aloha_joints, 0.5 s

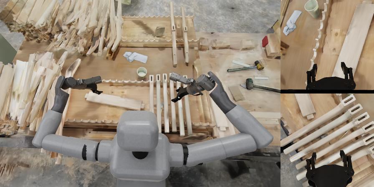R joints -41 109 55 -112 62 56 55, 381 -201 188, 20 43 -88, 91 -42 0, 72. L joints -40 75 29 -97 -23 23 -69, 470 311 114, 41 -51 -76, -91 -28 -30, 72. Camera -146 -10 1117, 50 3 -87, 5 -100 -1
[-0.702, 1.309, 0.511, -1.698, -0.404, 0.408, -1.201, 1.00, -0.710, 1.909, 0.952, -1.959, 1.076, 0.978, 0.952, 1.00]

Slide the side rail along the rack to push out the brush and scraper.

[-0.980, 1.387, 0.849, -1.632, -0.306, 0.315, -1.219, 1.00, -0.710, 1.909, 0.952, -1.959, 1.076, 0.978, 0.952, 1.00]
